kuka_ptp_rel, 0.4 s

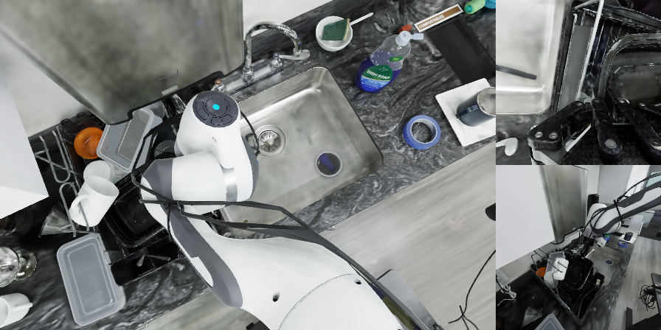R joints -2 33 1 -94 23 129 -20, 708 53 204, 9 30 -95, -8 95 30, 13. Camera 491 14 975, 19 -12 -97, -56 -83 0

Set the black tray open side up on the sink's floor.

PTP_REL {A1 -6.29, A2 -3.92, A3 -3.20, A4 -3.51, A5 -0.20, A6 -4.17, A7 -4.73}
GRIP(0.2)
